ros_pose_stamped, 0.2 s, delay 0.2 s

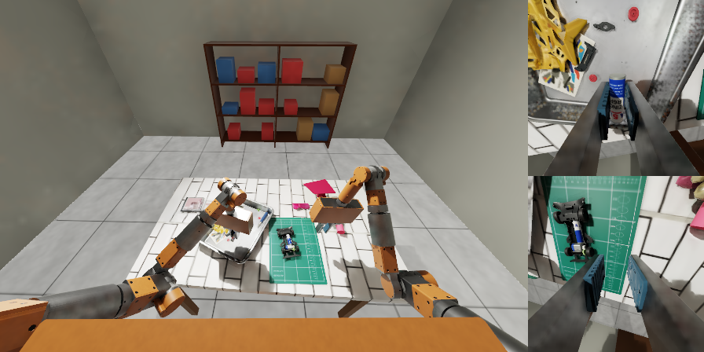R 452 -231 129, -1 20 -98, 10 -98 -19, 24. L 464 120 72, 0 0 -100, -34 -94 0, 13. Base. Camera 58 0 753, 75 0 -66, 0 -100 0
right_pose: {position: {x: 0.4519, y: -0.2313, z: 0.1292}, orientation: {x: -0.994, y: -0.052, z: -0.002, w: 0.098}}
right_gripper: {position: 0.0235}
left_pose: {position: {x: 0.4636, y: 0.1197, z: 0.0716}, orientation: {x: 0.985, y: -0.171, z: -0.002, w: 0.001}}
left_gripper: {position: 0.0132}
base: {forward: 0.0000, left: 0.0000, turn_left: 0.000}

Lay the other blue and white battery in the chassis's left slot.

right_pose: {position: {x: 0.4473, y: -0.2543, z: 0.1404}, orientation: {x: -0.993, y: -0.050, z: -0.009, w: 0.102}}
right_gripper: {position: 0.0224}
left_pose: {position: {x: 0.4636, y: 0.1198, z: 0.0715}, orientation: {x: 0.985, y: -0.171, z: -0.003, w: 0.000}}
left_gripper: {position: 0.0070}
base: {forward: 0.0000, left: 0.0000, turn_left: -0.004}
